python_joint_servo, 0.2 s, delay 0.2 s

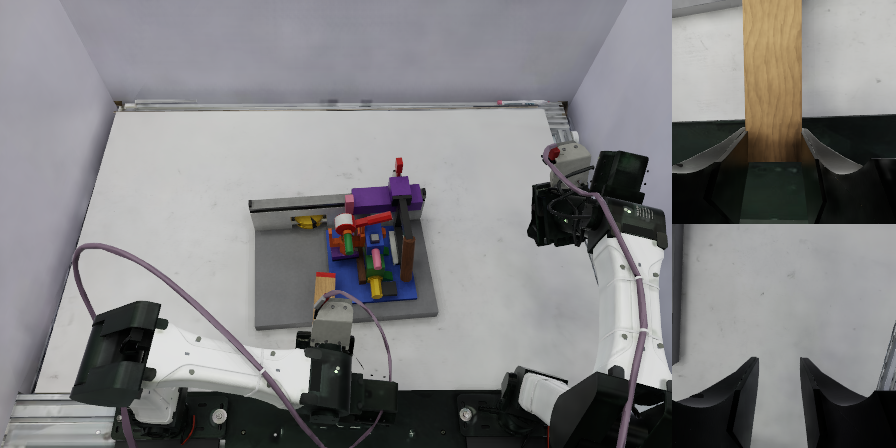R joints -16 66 65 -52 -17 -22, 276 -350 204, 63 12 -77, 19 -98 0, 31. L joints -94 94 68 -69 -37 -90, 58 36 103, 61 3 -79, -6 -99 -9, 38. Camera -168 9 954, 52 0 -86, -1 -100 0
right.servo_j([-0.283, 1.159, 1.127, -0.904, -0.303, -0.387])
right.gripper.move(0.031)
left.servo_j([-1.648, 1.645, 1.192, -1.211, -0.653, -1.571])
left.gripper.move(0.038)

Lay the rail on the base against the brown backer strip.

right.gripper.move(0.032)
left.servo_j([-1.687, 1.783, 1.344, -1.294, -0.750, -1.728])
left.gripper.move(0.000)
